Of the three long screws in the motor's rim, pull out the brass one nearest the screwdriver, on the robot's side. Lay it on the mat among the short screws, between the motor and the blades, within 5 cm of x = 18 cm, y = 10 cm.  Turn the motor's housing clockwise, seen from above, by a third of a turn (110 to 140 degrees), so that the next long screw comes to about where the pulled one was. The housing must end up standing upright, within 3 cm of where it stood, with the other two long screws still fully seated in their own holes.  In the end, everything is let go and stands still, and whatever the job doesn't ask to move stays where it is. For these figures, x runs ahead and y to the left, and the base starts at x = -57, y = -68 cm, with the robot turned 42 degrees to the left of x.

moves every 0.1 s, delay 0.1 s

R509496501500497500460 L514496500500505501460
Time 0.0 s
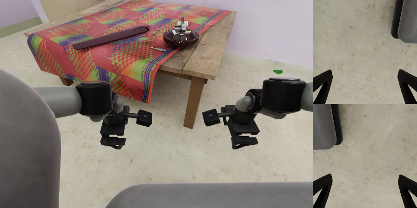C545 R561613321501600501502499600089e615526266 L467613322498600504501504400089e415526267

R520492502500494499460 L528492501501510501460
R527490502501494498460 L537489502501513501460
R530489503501494498464 L537487504501514501468e516493523
R531490502500493498480e498474478 L538487503501514501483e518491524
R533488504501493498494e497475478 L538486506502514501494
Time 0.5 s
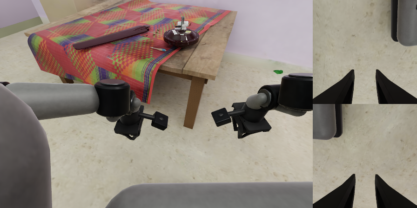C545 R568610321500600501491499600022e616520259 L480610322497600504483504401026e419526274

R522489505502496499500 L526491503501509501500
R521490504501495499500 L525493501501509501500
R525491502500493499500 L528492502501511502500
R533488503501493498500 L538488502501514501500e523490522
R524491503501496498500 L526492502501509501500e517490515
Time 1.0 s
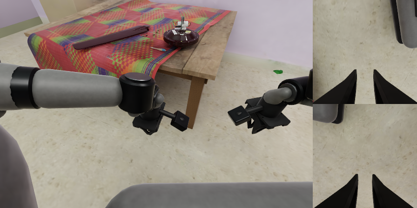C545 R579605322501600502477498597019e615512251 L497605322496600507463505407022e427524283

R522491501500496498500 L525491502501509501500
R524490501500493499500 L530491502501511501500
R532487503501493498500 L538489501501514501500
R525491502501497498500 L526492501501509501500
R522492501500496498500 L525492502501509501500
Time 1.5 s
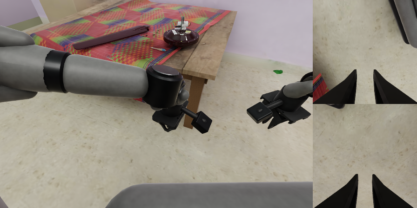C545 R589601323502600503468498595019e615509245 L510602322496600508447505415022e437521291

R524490501500493499500 L530490503501511501500
R533487502501492498500 L539487503501514501500e528491515
R524492500500496498500 L527490503501509500500e520492510
R522492501500496498500 L525490502501509501500
R524490500500493499500 L531490501501511501500
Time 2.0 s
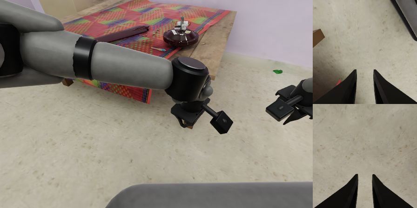C545 R597597324502600503457498590019e614507243 L522599324496599510434505425022e446519297

R531487501501492498500 L540487501501514501500
R523492499500496498500 L527490501501509500500
R520491500500496499500 L525491501501509501500
R522489500500493500500 L530490502501511502500
R529486501501492499500 L540486502502514501500
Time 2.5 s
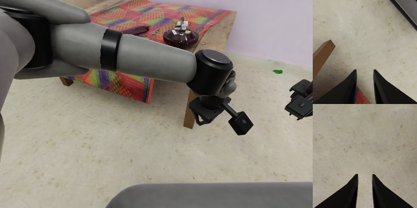C545 R607592326503600505446497584019e614506242 L537595324496599511421503439022e455519300

R521492499500496499500 L527490501502509500500
R518491499500496499500 L525491500501509501500
R520487499500493499500 L530489502501511502500
R526482501500492499500 L539484502502514501500
R517489500500495499500 L526489499501509500500
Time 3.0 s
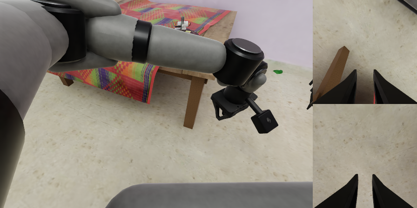C545 R618585326503600506437498577019e614505242 L552590324497599513410503456022e466517303

R517484499500493499500 L529482500501511501500
R520475499500489499500 L539473502501517502500e532485498
R526464501500488498500 L546458502502521501500e535478495
R521462500500488498500 L540453498502521502500
R511461501500487499500 L525447498502520502500
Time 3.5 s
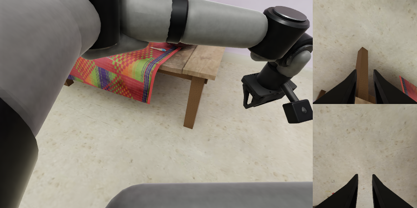C545 R627573326505600506424500565019e614505244 L569576325499599516401502483022e478512303

R506459501501487499500 L515445499501520502500
R502475501501492499500 L506466499500511501500e506480491
R501491500 L501489501e505485492
hold
R501501498 L500498501
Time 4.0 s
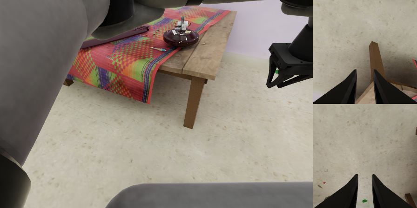C545 R628561327505600508417500556019e614504245 L572562325499599517400499500022e482506300

R501501498
R501501498
R501501498
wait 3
B505502500
B509504500
B514506499
B517508499
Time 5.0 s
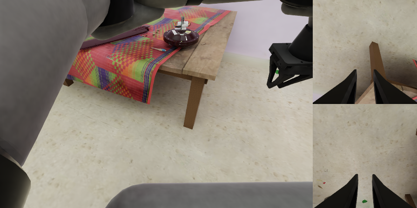C546 R628562330505600508416500555019e614504249 L572563327500599517400500499022e482506302

B517509499
B517509499
B517509499
B517508498
B518508498
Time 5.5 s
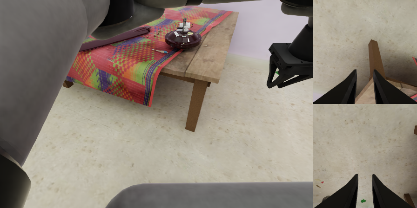C546 R628564329505600508416500555019e614506248 L572564327500599517400500499022e482508301

B518509498
B518509498
B518509498
B517509498
B517509499
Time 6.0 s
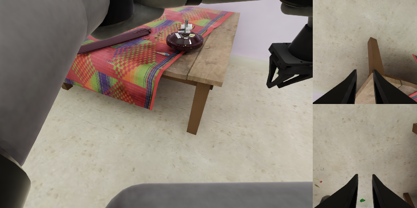C546 R629561323505600508417500556019e614503242 L572562322500599517400500501022e482505298

B517509499
B517509498
B518508498
B518508498
B518508498
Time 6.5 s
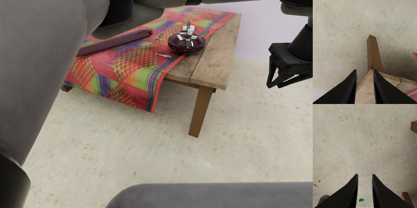C546 R629563328505600508417500556019e615506247 L573564327500599517400500500022e483507302

B518509498
B517509499
B517509499
B517509498
B517509498
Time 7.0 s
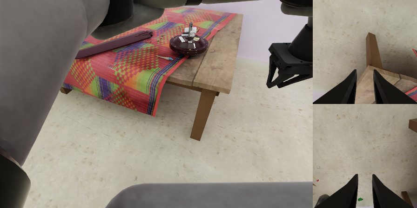C546 R629564328505600508417500556019e615506247 L573565326500599517400500500022e483508302

B518509498
B518509498
B518509498
B518508498
B517508499
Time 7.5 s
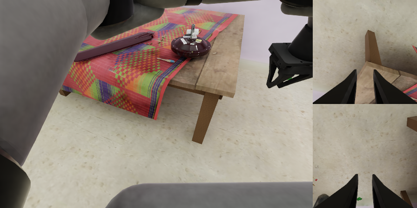C546 R628563329505600508417500556019e614506248 L572564327500599517400500500022e482508302

B517508499
B517509498
B517509498
B518509498
B518509498
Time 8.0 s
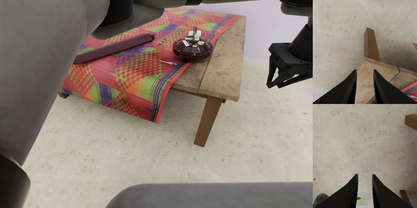C545 R626561333505600508417500556019e612503252 L570562331500599517400500500022e480505307

B518509498
B517509499
B517509499
B517509498
B517508498
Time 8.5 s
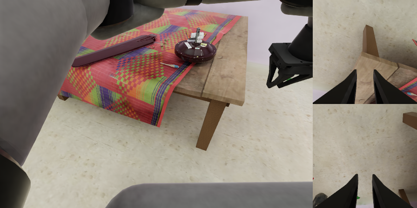C545 R629561330505600508416500554019e616503249 L573562327499599517400500498022e483505301

B518508498
B518508498
B518509498
B517509499
B517509498
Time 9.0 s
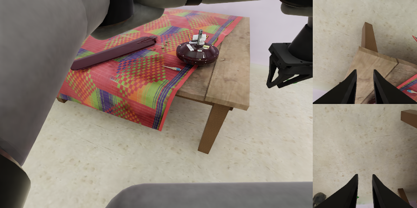C546 R627560331505600508417500556019e613502250 L571560329500599517400500500022e481504304

B517509498
B517509498
B518509498
B518509499
B518509499
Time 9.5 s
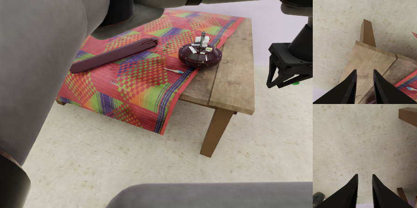C546 R630564328505600508417500555019e616506247 L573565326500599517400500500022e483508301

B518509498
B517509498
B517508498
B517508498
B517508498
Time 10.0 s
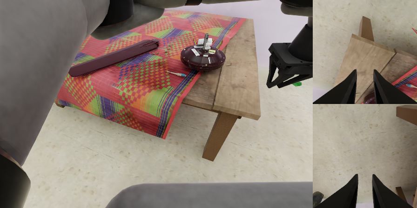C545 R624558332505600508417500555019e610501251 L568559330500599517400500499022e478502304

B517509498
B518509499
B518509499
B518509498
B518509498
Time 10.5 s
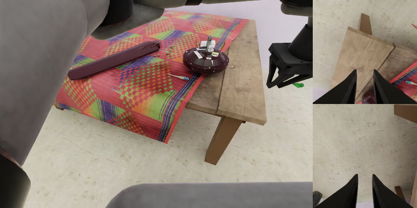C545 R630561329505600508417500556019e615504248 L573562327500599517400500500022e483505303

B517509498
B517509498
B517509498
B517508499
B517508499
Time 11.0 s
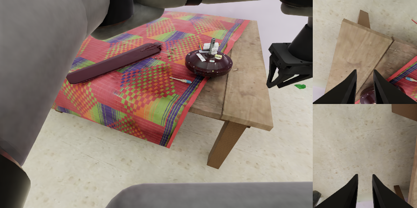C545 R630561331505600508416500555019e617504250 L574562329500599517400500499022e484506303

B517508498
B518509498
B518509498
B518509498
B518509499
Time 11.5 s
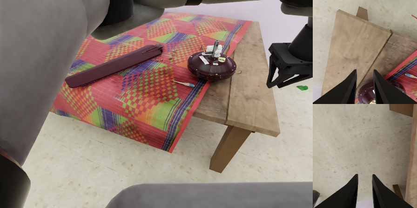C545 R628562328505600508418500557019e613504248 L572563327500599517400500501022e482506304

B517509499
B517509498
B517509498
B517509498
B517509498
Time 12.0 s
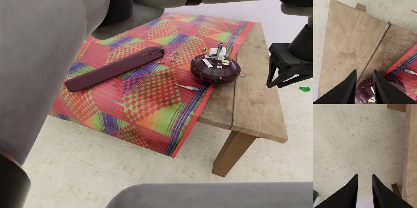C545 R628562328505600508417500556019e614504247 L572562326500599517400500500022e482506302

B518509498
B518508498
B518508499
B517508499
B517509498
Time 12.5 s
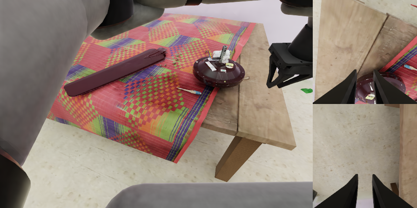C546 R628562330505600508418500557019e613505249 L572563328500599517400500501022e481506305

B517509498
B517509498
B518509498
B518509498
B518509498
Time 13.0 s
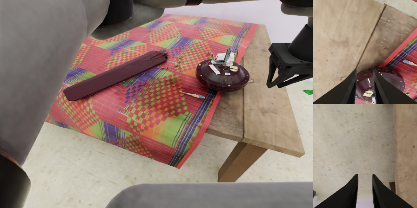C545 R627560329505600508417500556019e613503248 L571561327500599517400500500022e481504302

B517509499
B517509499
B517509498
B517509498
B518508498
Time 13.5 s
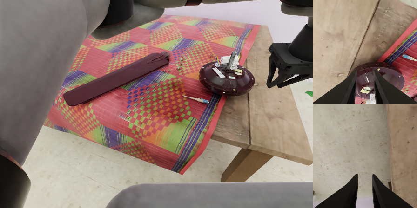C545 R627565325505600508417500555019e613507244 L571565323500599517400500500022e481509298

B518508498
B518508498
B517509499
B517509499
B517509498
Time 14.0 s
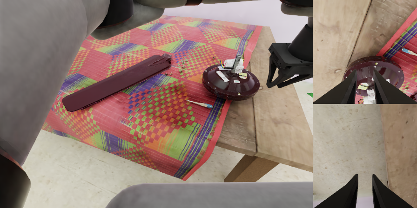C545 R629562328505600508417500556019e614504247 L573563327500599517400500500022e483506303

B517509498
B518509498
B518509498
B518509498
B517509498
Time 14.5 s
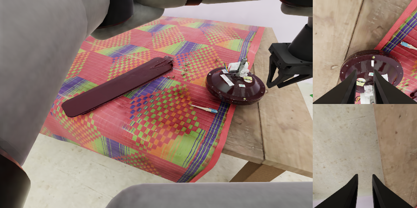C546 R628561328505600508417500556019e614504247 L572562326500599517400500500022e482505302

B517509499
B517509499
B517508498
B517508498
B513506499
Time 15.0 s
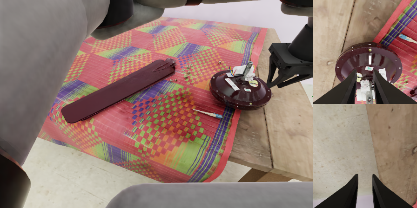C545 R627562329505600508417500556019e612504248 L571563328500599517400500500022e481506303

B508505499
B504503499
hold
hold
hold
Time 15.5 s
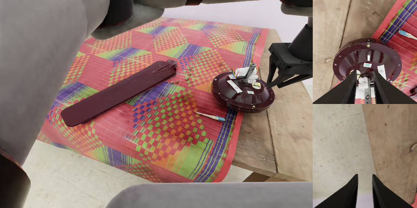C545 R630564327505600508417500555019e616506246 L574564325500599517400500499022e484509300

L498513503497501501500
L497524506493501501500
L497526505492500500500
L501523498494501500500e507501499
L505518495495503500500e510495496
L505513496496502500500
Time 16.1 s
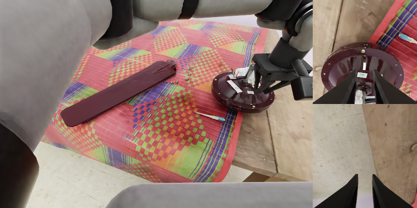C545 R630564327505600508417500555019e616506246 L571574329499600507400499499022e483512301

L505510496497502499500
L504511494497502500500
L504511494497502500500e508499498
L504508495497501500500e509496497
L504506496
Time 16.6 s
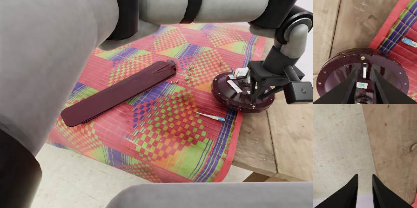C545 R630564327505600508417500555019e616506246 L570579329499600502400499499022e486512301

L505506495498502500500
L505507494498502500500
L504506495
L504504495
L505502495e506497497
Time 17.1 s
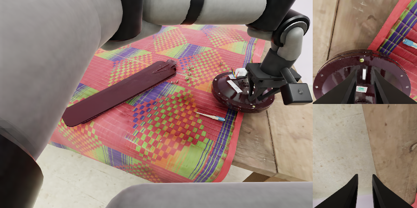C545 R630564327505600508417500555019e616506246 L571580329499600501400499499022e487512301

L505502495e506497497
L503501495
L502499497
L501499498
hold
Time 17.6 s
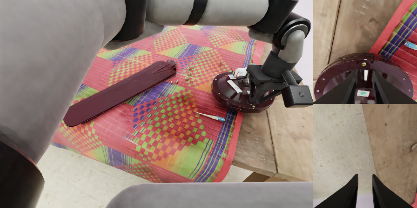C545 R630564327505600508417500555019e616506246 L571581328499600500400499500022e488512301

hold
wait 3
L501502498
L501504497499501500500
L501505496
L501506497
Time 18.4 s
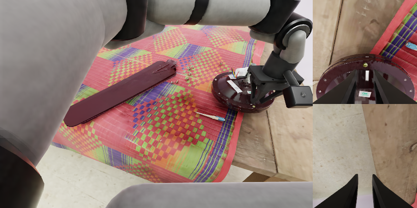C545 R630564327505600508417500555019e616506246 L572581328499600500400499501022e488511300

L500508499
L500507500
L499506500
L499506500e502498498
L499506501e502498498
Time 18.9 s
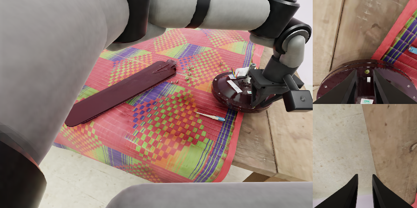C545 R630564327505600508417500555019e616506246 L572584326500600499400500501022e489512300

L499504502
L500500500
L500500500
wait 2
L499502501
L499504501
L499504501500500500477
L499503500500500501477
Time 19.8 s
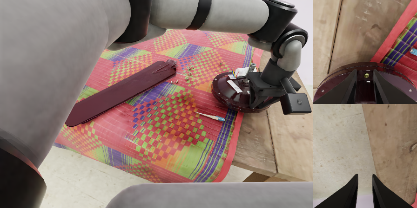C545 R630564327505600508417500555019e616506246 L573585326500600499400500501010e489512300

L498503500500500501490
L498503500500500501495
L498503500500500501495
L498503500500500501495
L498498500
L499492500
L500487500
L499484501
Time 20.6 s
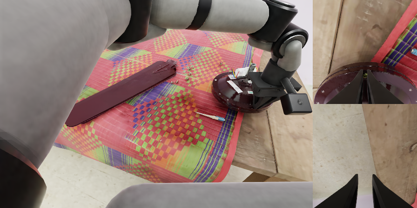C545 R630564327505600508417500555019e616506246 L573585326500600499400500501006e489511300

L499478502
L499475502
L499470502
L498466503
L497476504e498486493
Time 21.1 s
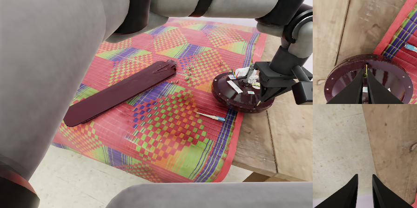C545 R630564327505600508417500555019e616506246 L573576325500600498400500502006e489508299

L496488505e499490495
L496496505
L497496506
L497497505
L497496505
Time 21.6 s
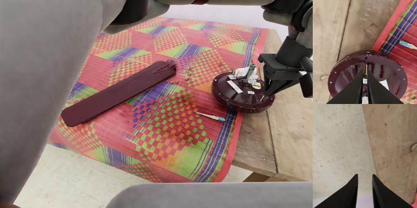C545 R630564327505600508417500555019e616506246 L573572325499600499400499503006e489505297

L498497504
L499498503
L500498501
hold
hold
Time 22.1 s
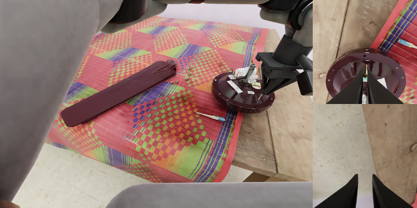C545 R630564327505600508417500555019e616506247 L572572326499600499400499501006e487505297

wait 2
R493500506 L486500505503500500495
R487500512499500501500 L472501510506500500495
R485501514 L469501512506499501495
R483501516 L469501515507499501495
R484500516499500500500 L468501516508500500495
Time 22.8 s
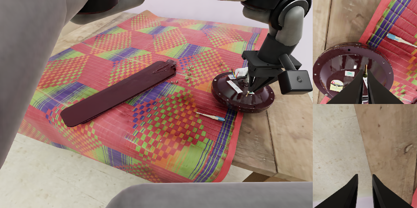C545 R626565330504600506417500555019e616508249 L564571329500600505400500500006e481502296

R481499518 L464502516508500501495
R479499519 L466503521507500501495
R480498519500500501500 L469504524507500501495
R480498518 L470505525507500500495
R480498519 L474506527507500500495
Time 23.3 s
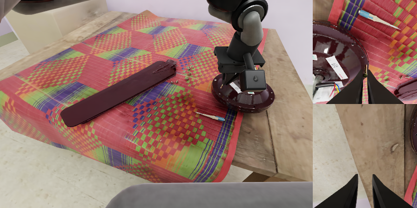C545 R616566339503600504416500555019e616510256 L547573340500598518400500500006e471499293

R482498518500500501500 L477507530507500501495
R481497519 L481508530507500501495
R481498519500500501500 L481510534507499500495
R481499518e491498518 L484510536507499500495
R481498518499500501500e489496519 L485510535507499501495
